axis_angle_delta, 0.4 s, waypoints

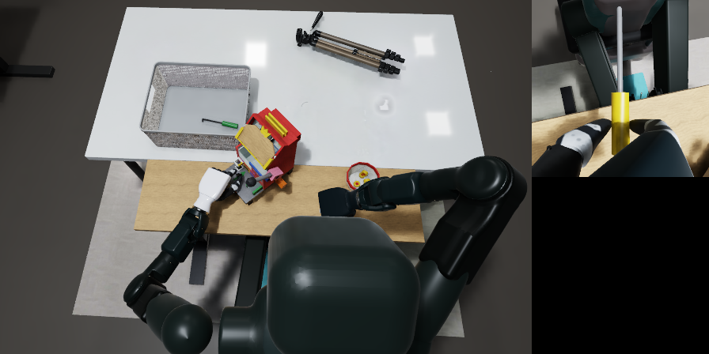R 285 -104 166, -30 15 -94, 21 97 9, 17, tips -31 63 213, -23 97 206, -28 67 143, -46 80 131, -69 90 130. L 473 159 75, 55 -73 -42, 74 19 64, 0, tips 11 84 215, 3 107 212, 16 73 152, 34 84 140, 58 94 142. Camera 22 49 1137, 39 3 -92, 3 -100 -1

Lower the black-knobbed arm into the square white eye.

right position: -0.6 -0.5 0.0; rotation: -0.16 0.30 -0.94 16.9; gripper: 0.0; index: 0.0 0.0 0.0
left position: -2.1 0.9 1.7; rotation: -0.95 -0.31 -0.08 6.7; gripper: 1.1; thumb: 0.0 -0.2 0.1; index: 0.0 0.2 0.1; little: 0.0 0.0 0.0
